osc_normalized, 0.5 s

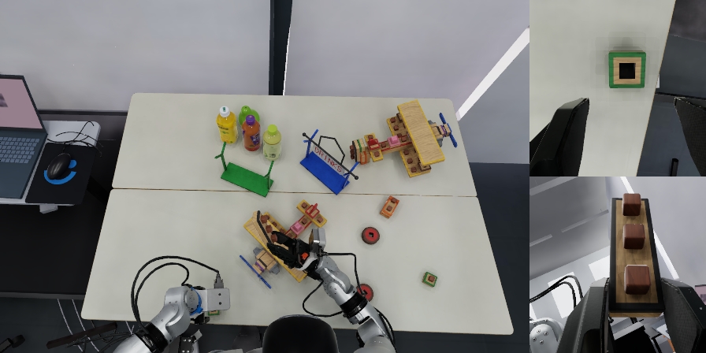R 267 49 265, 28 78 56, 91 -2 -42, 31. L 138 216 85, 2 -18 -98, -99 -12 0, 53. Camera 41 49 1048, 44 2 -90, 2 -100 -2

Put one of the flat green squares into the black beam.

[0.001, 0.025, 0.005, 0.037, -0.040, 0.046, 0.60, -0.002, -0.003, -0.071, 0.000, 0.000, 0.000, -0.32]
